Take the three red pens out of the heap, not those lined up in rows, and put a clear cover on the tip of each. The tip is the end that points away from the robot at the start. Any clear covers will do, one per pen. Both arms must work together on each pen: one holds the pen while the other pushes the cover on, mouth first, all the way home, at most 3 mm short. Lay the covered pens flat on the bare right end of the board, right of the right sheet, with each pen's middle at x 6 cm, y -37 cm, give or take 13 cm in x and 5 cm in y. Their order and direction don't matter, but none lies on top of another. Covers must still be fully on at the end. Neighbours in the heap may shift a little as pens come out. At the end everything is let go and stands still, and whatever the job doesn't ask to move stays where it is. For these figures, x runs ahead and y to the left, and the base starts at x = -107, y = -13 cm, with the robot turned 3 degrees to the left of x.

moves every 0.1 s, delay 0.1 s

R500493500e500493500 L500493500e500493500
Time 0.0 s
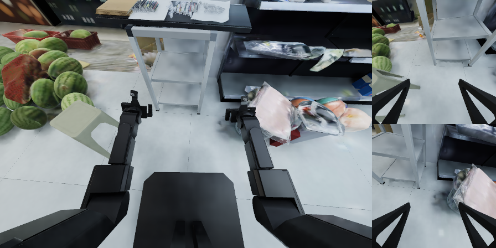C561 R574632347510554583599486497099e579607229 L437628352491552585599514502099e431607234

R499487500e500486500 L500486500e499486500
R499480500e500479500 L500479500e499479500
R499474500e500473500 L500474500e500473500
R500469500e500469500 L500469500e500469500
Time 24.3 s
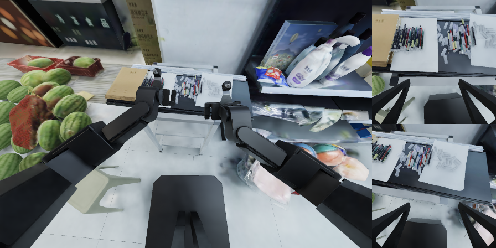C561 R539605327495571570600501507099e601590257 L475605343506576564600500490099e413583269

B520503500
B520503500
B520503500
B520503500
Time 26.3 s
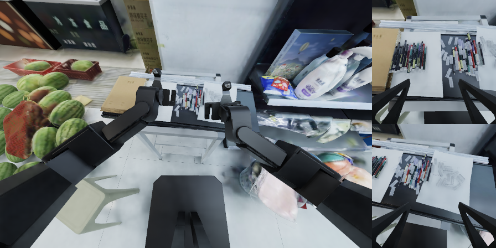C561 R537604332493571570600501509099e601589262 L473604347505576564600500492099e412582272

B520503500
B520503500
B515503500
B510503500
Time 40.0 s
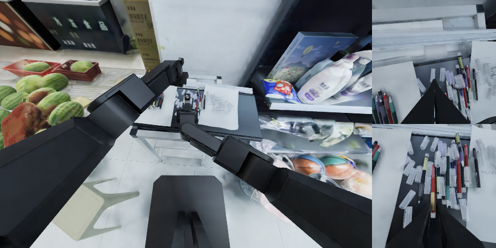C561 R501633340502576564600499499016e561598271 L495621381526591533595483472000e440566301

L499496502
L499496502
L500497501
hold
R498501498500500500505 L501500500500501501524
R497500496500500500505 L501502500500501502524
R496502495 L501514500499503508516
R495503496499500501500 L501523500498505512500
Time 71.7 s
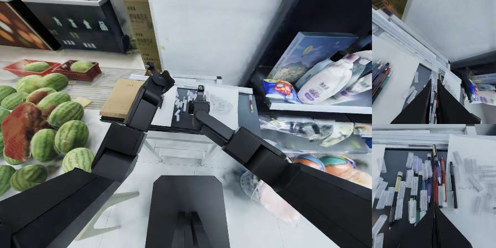C561 R517632351505578562600501492000e570594274 L482604373537550578571431510011e434597268

R498499498
R498500497
R498499498
R498499498
R498499498
R498500498
R499500498
R498500498
hold
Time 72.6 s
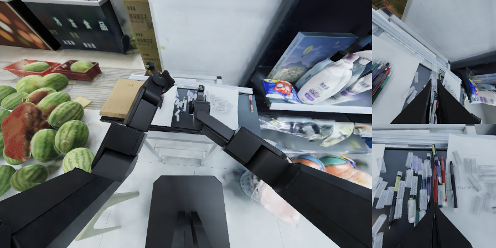C561 R517632350504578562600501492000e570594274 L482604373537550578571431511011e434597268

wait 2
R501499500
R502499500
R504500500
R506500500
R505500500
R504499501
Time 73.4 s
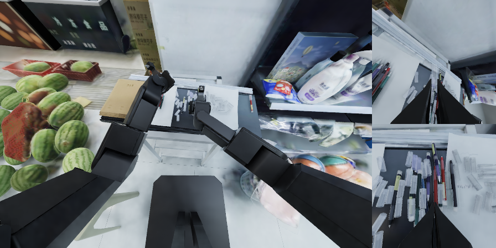C561 R517632350504579562600501492000e571594274 L482604373537550578571431511011e434597268

R504499501
R503499501
R504499501
R503499502
R503500501
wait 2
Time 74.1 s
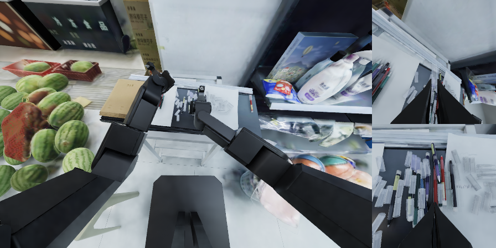C561 R518632350504579562600501492000e571594273 L482604373537550578571431511011e434597268

hold
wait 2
R500502500500499499500
R500504500500497500500
R501506499
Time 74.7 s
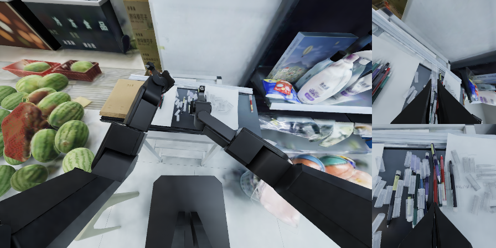C561 R518632350503578562600501493000e571594273 L482604373537550578571431511011e434597268

R502507497
R501507495
R501506495
R500507491
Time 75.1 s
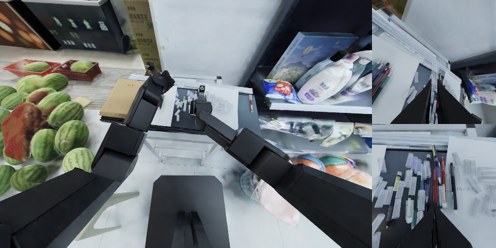C561 R518632351502577563600502495001e572595273 L482604373537550578571431511011e434597268

R500507488
R498506483
R497506479
R495506476
R494506476
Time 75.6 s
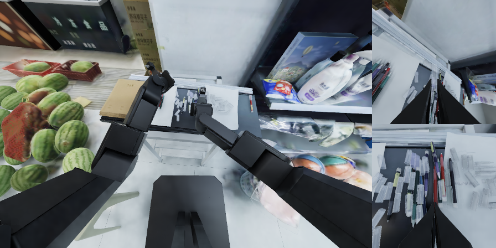C561 R518632347502578563600503493000e573596271 L482604373537550578571431511011e434597268

R494506477
R494506477
R494506478
R494506479
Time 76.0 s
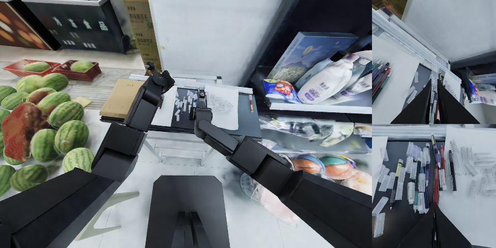C561 R517632341503578563600502493000e574597268 L482604373537550578571431511011e434597268

R495506484
R496505487
R497500491
R496496492
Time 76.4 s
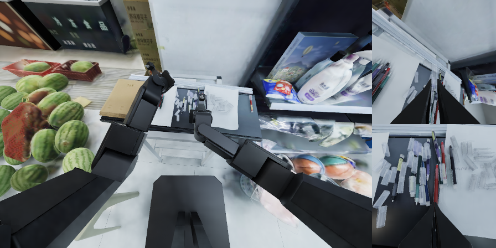C561 R517632337502578563600503493000e574598266 L482604373537550578571431511011e434597268

R497492495
R497487498
R497487500502499499521
R496487502503499499521
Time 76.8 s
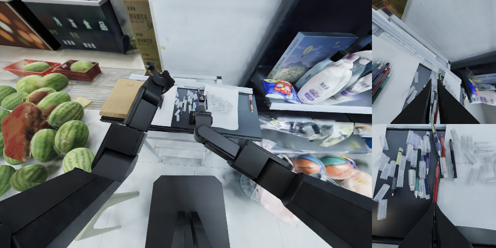C561 R517632334503580559600501493005e575598266 L482604373537550578571431511011e434597268

R494489503503498500513
R492489504503498501500
R494489504503498501500
R494488505503498501500
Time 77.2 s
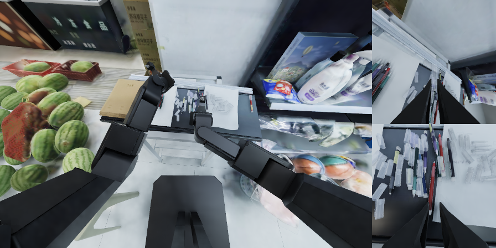C561 R518632333505580559600500492021e575598266 L482604373537550578571431511011e434597268

R494488505503498501500
R494490504
R496491504
R497493504
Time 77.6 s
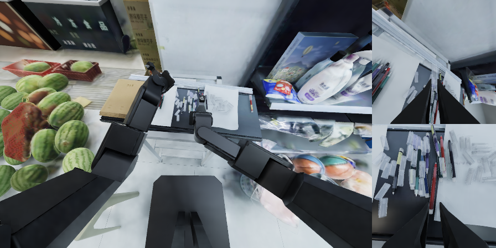C561 R517631334503580560600501493021e575598267 L482604373537550578571431511011e434597268

R498496502
R498498501
R499499500
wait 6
R496499498500507500500
R494500496500513500500
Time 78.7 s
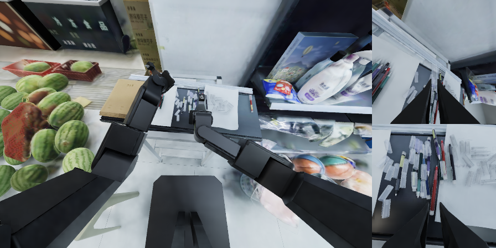C561 R517629334504579562600501492021e574597267 L482604373537550578571431511011e434597268

R488504496499508500500
R492509498498503499500
R502513499498502498500
R502514499
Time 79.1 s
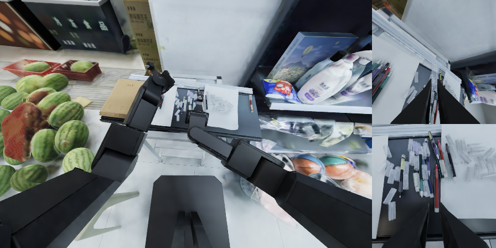C561 R515629334509578562599502483021e569598268 L482604373537550578571431511011e434597268

R500517496
R499519495497501501500e493508486
R501519492496502500500e494508485
R502518490495502500500
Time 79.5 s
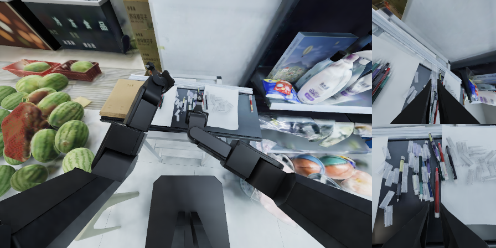C561 R514631335510577563599501484021e568599266 L482604373537550578571431511011e434597268

R501512494497501500495
R501510495497502500495
R501510494497502500500
R500510494497501500500
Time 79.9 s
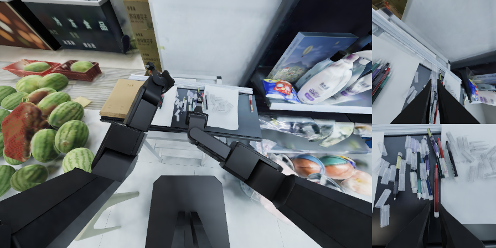C561 R515633335510577563599501483016e568600265 L482604373537550578571431511011e434597268

R500510494497501500500
R501510494497501500500
R501510494497501500495
R501509494497501500495
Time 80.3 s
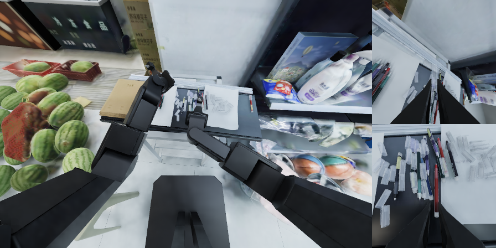C561 R515633335510577563598502483016e567600265 L482604373537550578571431511011e434597268

R501508494497500499493
R501508495497500499495
R501507495498500499495
R501507496498500499495
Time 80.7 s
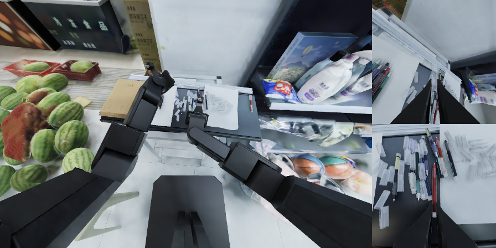C561 R515633335510577563598502481007e567601264 L482604373537550578571431510011e434597268

R501507496498500499495
R501508495498500499495
R501508495498500499506
R502507495
R502507495
R502507495
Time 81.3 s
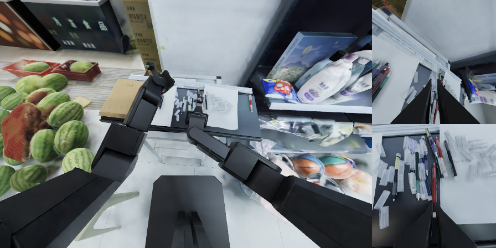C561 R515633335510577563598502481006e567601264 L482604373537550578571431511011e434597268

R501505493
R501502490
R499494486
R498486484
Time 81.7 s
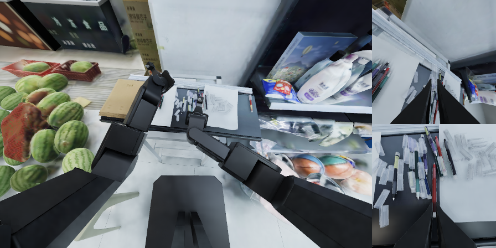C561 R515633333511578561598502481005e567601264 L482604373537550578571431511011e434597268

R497476490501496503500
R501466499505494506506
R502464507507492511500e522499493
R499469509507490515506e522501486
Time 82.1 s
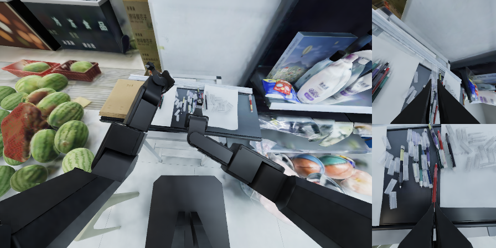C561 R512629328504581559599505486001e570600264 L482604373537550578571431511011e434597268

R503475508507492516506 L503500500
R505479506507492515500 L507501500
R505478508507492515500 L512502500
R505478509506492515500 L517503499
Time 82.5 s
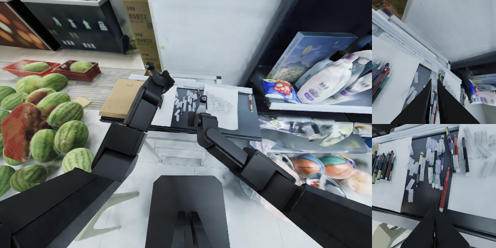C561 R509625328477577560596527501000e577602257 L481604373536550578572431511011e434597268

R507478510507493514500 L523503497
R508479510507493514500 L526502496
R506482508506492514500 L525501496
R508482510507493513500 L523502496
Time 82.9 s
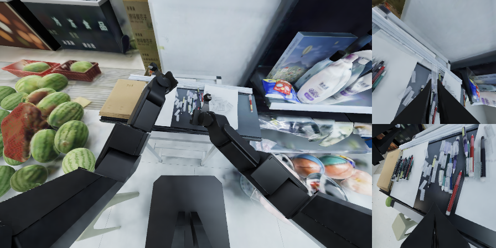C561 R507622330456568558588546514000e582602251 L485605373536550579572431511011e436597268

R508485512506493512500 L523502494
R509490512505493511500 L523503493
R512495511504497505500 L518503493
R511495511503498504500 L517502492
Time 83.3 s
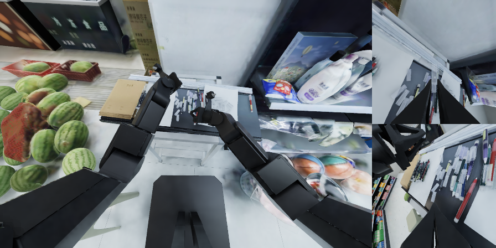C561 R505617331434552554572563529000e588601248 L490605372536550579572432511011e439598269

R505490510504496506500 L515501492
R507490513504497506500 L517500491
R510491513504498504500 L516499493
R509491515504499501500 L515497494
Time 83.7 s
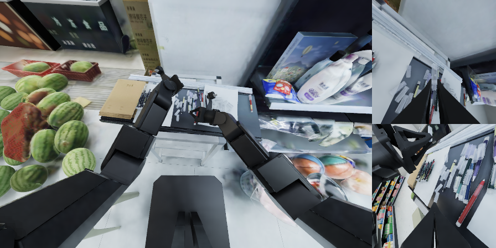C561 R504617332425544550564569534000e589601248 L492607370535551578572432512011e440599267

R507488517504499501500 L513497494
R505485518504499502500 L513498493
R506485516504501501500 L513498494
R506487512504501499500 L512497495
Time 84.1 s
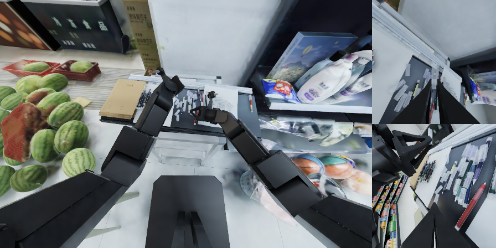C561 R505617334423542548561571535000e590600249 L492607369535551578572432511011e441599267

R504487509504500499500 L512496496
R503486509505500499500 L511497496
R504486510504501499500 L511497497
R504487509504501499500 L511497497
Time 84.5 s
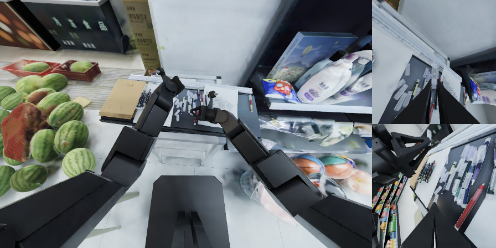C561 R505617334423542548561571535000e590600250 L493607369536551579572432511011e441599266

R503487507504500500500 L509497497
R503492504 L504498498
R503495503
R502495502
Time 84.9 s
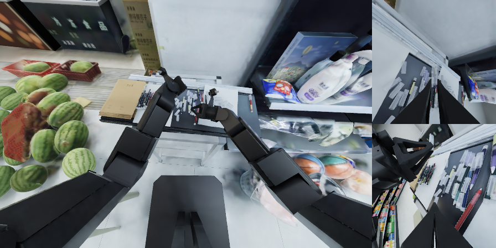C561 R506616336423541549561571536000e590600251 L495607368537550578572431510011e442600266

R501496501
R500497500
R500498500
hold
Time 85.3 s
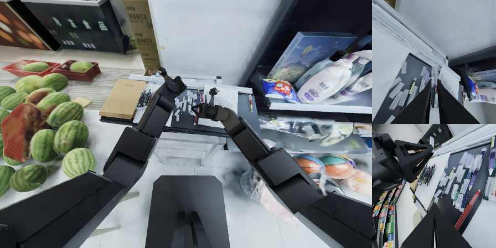C561 R506615336423541550561570537000e590599251 L495607368537550578572431510011e442600266

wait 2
R500500499500502497521
R501501498499503495521
R498501494498504493515
R498503493498507491500
R492504487497507490500
